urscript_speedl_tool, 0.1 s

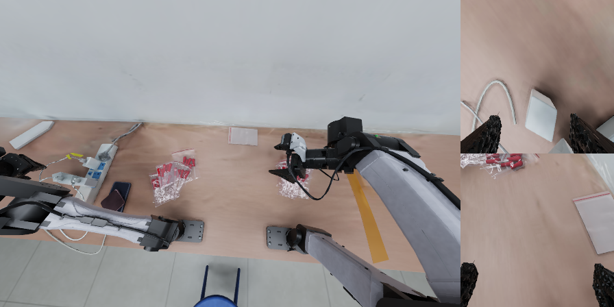R 151 410 168, -74 62 25, 33 1 95, 93. L -735 456 139, -30 92 25, 63 -1 78, 55. Camera 573, -1 91 42, 100 1 0

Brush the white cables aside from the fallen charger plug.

speedl(in_tool([0.000, 0.000, 0.000, 0.00, 0.00, 0.00]), a=5) # right
rq_move(0) # right
speedl(in_tool([-0.007, -0.001, 0.045, 0.04, -0.07, -0.04]), a=5) # left
rq_move(107) # left
